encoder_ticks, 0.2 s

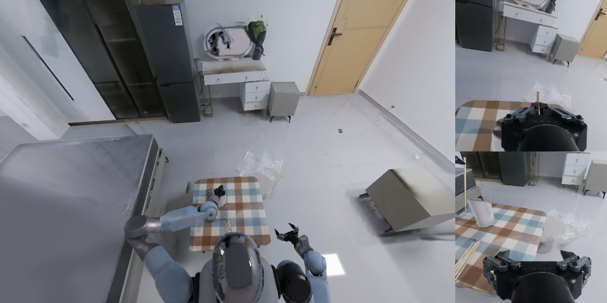R joints -112 77 71 135 19 -32 -37, 301 -332 250, 79 21 -58, 26 -97 -1, 103. L joints -20 -46 65 -118 -111 -4 -58, 575 34 349, 81 -27 -53, -17 -96 23, 5. Camera -46 17 1412, 66 -3 -75, -8 -100 -3
773,2922,2852,3582,2259,1685,1625,103,1826,1527,2787,710,786,2005,1393,5

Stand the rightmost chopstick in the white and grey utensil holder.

773,2922,2852,3582,2259,1685,1625,103,1861,1571,2757,752,883,2008,1491,0
